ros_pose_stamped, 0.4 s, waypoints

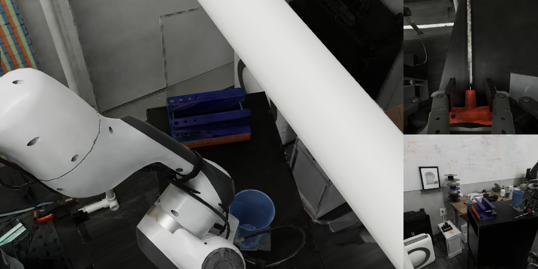R 404 -124 17, 5 50 -87, 99 -10 0, 40. Camera 244 -507 1035, 26 51 -82, 89 -45 0
pose: {position: {x: 0.4044, y: -0.1239, z: 0.0167}, orientation: {x: -0.718, y: -0.646, z: -0.191, w: 0.174}}
gripper: {position: 0.0399}

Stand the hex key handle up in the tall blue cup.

pose: {position: {x: 0.4043, y: -0.1249, z: 0.0159}, orientation: {x: -0.718, y: -0.646, z: -0.193, w: 0.173}}
gripper: {position: 0.0353}
